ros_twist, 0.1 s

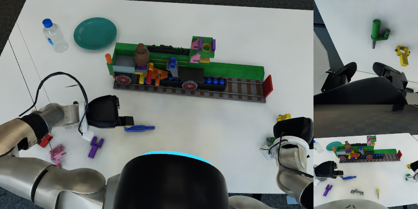R 229 -350 91, 2 -63 -78, 97 22 -15, 34, tips -16 58 133, -16 99 130, -51 38 63. L 222 152 75, 18 -23 -96, 4 -97 24, 28, tips 5 61 126, 6 97 133, 43 37 57. Camera -4 10 699, 44 6 -90, 14 -99 0

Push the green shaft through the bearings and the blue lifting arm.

right_twist: {linear: {x: 0.000, y: 0.000, z: 0.000}, angular: {x: 0.00, y: 0.00, z: 0.00}}
right_gripper: {position: 0.040}
right_thumb: {thumb_x: 0.000, thumb_y: 0.000, thumb_z: 0.000}
right_index: {index_x: 0.000, index_y: 0.000, index_z: 0.000}
right_middle: {middle_x: 0.000, middle_y: 0.000, middle_z: 0.000}
left_twist: {linear: {x: 0.002, y: 0.004, z: -0.002}, angular: {x: -0.20, y: 0.31, z: 0.59}}
left_gripper: {position: 0.036}
left_thumb: {thumb_x: 0.000, thumb_y: 0.000, thumb_z: 0.000}
left_index: {index_x: 0.000, index_y: 0.000, index_z: 0.000}
left_middle: {middle_x: 0.000, middle_y: 0.000, middle_z: 0.000}
